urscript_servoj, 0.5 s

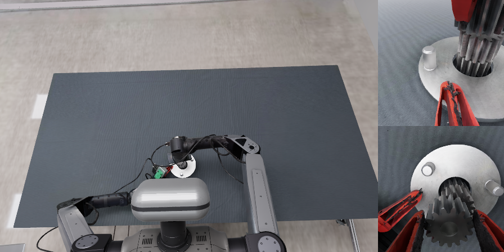R joints 22 170 -76 -23 -91 85, 374 4 84, 4 3 -100, 18 -98 -2, 42. L joints 17 141 -65 135 36 -85, 359 52 15, 66 -68 -31, -72 -69 -2, 0. Camera 74 -44 1205, 40 0 -92, -3 -100 -1
servoj([0.3883, 2.9678, -1.3309, -0.3931, -1.5874, 1.4763]) # right
rq_move(145) # right
servoj([0.2886, 2.4582, -1.1297, 2.3532, 0.6228, -1.4776]) # left
rq_move(255) # left

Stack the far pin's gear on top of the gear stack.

servoj([0.3895, 2.9580, -1.3123, -0.3988, -1.6009, 1.4930]) # right
rq_move(191) # right
servoj([0.3009, 2.4549, -1.1380, 2.3308, 0.6253, -1.4746]) # left
